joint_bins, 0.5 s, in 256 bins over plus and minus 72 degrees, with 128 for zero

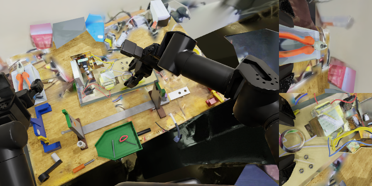R joints -69 -18 83 -56 -43 35 32, 595 -15 28, 22 50 -83, 91 -41 0, 61. L joints -16 16 10 -98 21 54 9, 608 404 90, 80 18 -57, 22 -97 0, 75. Camera 157 24 823, 40 -9 -91, -21 -98 0

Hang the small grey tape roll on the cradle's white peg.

128 128 128 127 128 129 128 20 140 135 133 100 143 143 129 235
